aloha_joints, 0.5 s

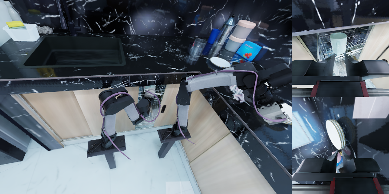R joints -122 73 108 -69 -8 85, -112 -519 61, -31 -76 -56, 22 52 -83, 17. L joints -70 97 25 85 -46 11, 249 -79 -187, 91 -38 16, -39 -92 -1, 33. Camera -331 150 416, 65 -24 -72, -22 -97 11
[-1.222, 1.690, 0.439, 1.490, -0.806, 0.184, 0.38, -2.124, 1.280, 1.885, -1.209, -0.135, 1.481, 0.19]

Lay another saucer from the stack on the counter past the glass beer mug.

[-1.222, 1.690, 0.439, 1.490, -0.806, 0.184, 0.39, -2.130, 1.282, 1.850, -1.170, -0.160, 1.464, 0.18]
